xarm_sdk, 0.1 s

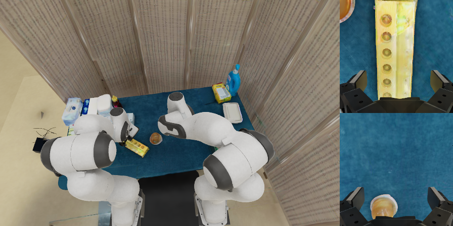R 368 -58 193, -1 0 -100, -100 -1 1, 85. L 359 252 101, 0 0 -100, -85 53 1, 85. Camera -197 -31 1209, 56 0 -83, -3 -100 -3
right.set_servo_cartesian([367.5, -58.2, 192.5, 179.4, 0.1, -89.3])
right.set_gripper_position(850)
left.set_servo_cartesian([358.8, 252.1, 101.0, 179.7, 0.1, -121.7])
left.set_gripper_position(849)

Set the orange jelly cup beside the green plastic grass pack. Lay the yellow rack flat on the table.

right.set_servo_cartesian([380.3, -13.9, 164.5, 179.5, -0.1, -89.4])
left.set_servo_cartesian([361.8, 253.1, 87.9, 179.7, 0.1, -123.3])
